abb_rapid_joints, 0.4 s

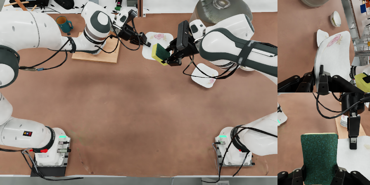R joints 28 -24 14 -144 60 144 -81, 350 -106 359, 12 69 -72, 99 -16 2, 54. L joints -8 22 -36 -108 -60 140 30, 467 -34 293, -14 -82 -56, -35 -48 80, 10. Camera -92 7 1032, 36 1 -93, 0 -100 -1
T_ROB_R: MoveAbsJ [28.1,-23.7,14.4,-143.9,60.0,144.4,-81.4], vmax, fine, tool0;
T_ROB_R: g_MoveTo 53.7;
T_ROB_L: MoveAbsJ [-8.3,21.8,-35.9,-107.9,-60.2,140.1,30.3], vmax, fine, tool0;
T_ROB_L: g_MoveTo 10.2;

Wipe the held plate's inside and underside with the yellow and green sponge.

T_ROB_R: MoveAbsJ [30.2,-11.6,15.4,-138.1,65.5,150.6,-86.7], vmax, fine, tool0;
T_ROB_R: g_MoveTo 13.2;
T_ROB_L: g_MoveTo 0.0;
